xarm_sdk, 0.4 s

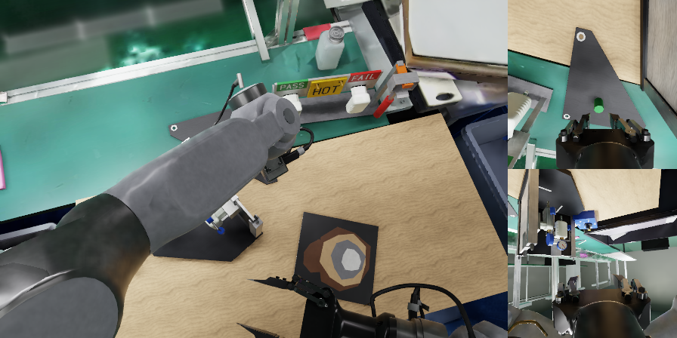R 314 111 268, 0 97 -26, -100 0 0, 59. L 644 234 74, 30 30 -91, -70 71 0, 33. Camera 363 114 768, 28 7 -96, 23 -97 0
right.set_servo_cartesian([314.0, 110.8, 268.1, -179.5, 75.0, -89.5])
right.set_gripper_position(572)
left.set_servo_cartesian([643.8, 234.5, 73.5, -179.9, 25.2, -135.3])
left.set_gripper_position(324)

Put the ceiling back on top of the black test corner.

right.set_servo_cartesian([314.3, 110.8, 268.3, -179.5, 75.0, -89.5])
right.set_gripper_position(578)
left.set_servo_cartesian([643.2, 234.1, 68.8, -179.7, 24.7, -134.8])
left.set_gripper_position(333)
